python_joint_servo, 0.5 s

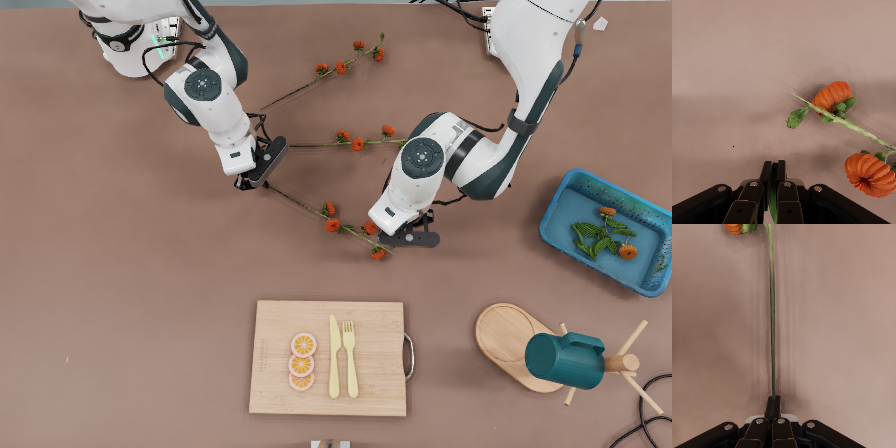R joints 32 23 9 -141 -7 175 -11, 379 -165 15, 11 16 -98, 84 -54 0, 1. L joints -26 34 -10 -110 10 143 -41, 501 164 37, -2 0 -100, -4 -100 0, 9. Camera 862 41 1059, -34 -2 -94, 0 100 -2
right.servo_j([0.560, 0.404, 0.153, -2.455, -0.115, 3.052, -0.190])
right.gripper.move(0.001)
left.servo_j([-0.459, 0.596, -0.175, -1.925, 0.175, 2.495, -0.710])
left.gripper.move(0.009)

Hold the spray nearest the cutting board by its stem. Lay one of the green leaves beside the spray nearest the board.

right.gripper.move(0.000)
left.servo_j([-0.477, 0.660, -0.156, -1.878, 0.198, 2.529, -0.729])
left.gripper.move(0.000)
